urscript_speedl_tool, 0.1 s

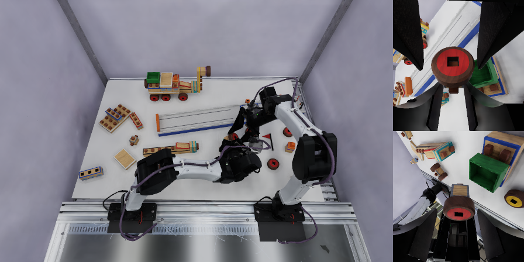R 151 800 453, -70 72 1, 69 68 -25, 66. L 119 830 432, 10 30 95, 70 65 -28, 31. Camera 960, -2 86 51, 100 2 0

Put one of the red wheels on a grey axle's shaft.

speedl(in_tool([0.008, 0.003, -0.013, 0.00, 0.00, 0.00]), a=5) # right
rq_move(53) # right
speedl(in_tool([0.000, 0.000, 0.000, 0.00, 0.00, 0.00]), a=5) # left
rq_move(255) # left
